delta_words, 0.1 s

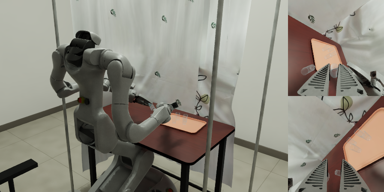R 137 751 1803, 10 34 94, 42 84 -35, 43. L 42 741 1878, 91 38 -14, 24 -79 -56, 25. Camera 890, 0 34 94, 100 0 0

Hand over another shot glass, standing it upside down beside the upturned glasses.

R right 23 down 13 away 15 tipnear 11 ccw 4 tipright 13 close 1 L left 11 down 14 away 8 tipaway 16 cw 4 tipleft 8 close 1
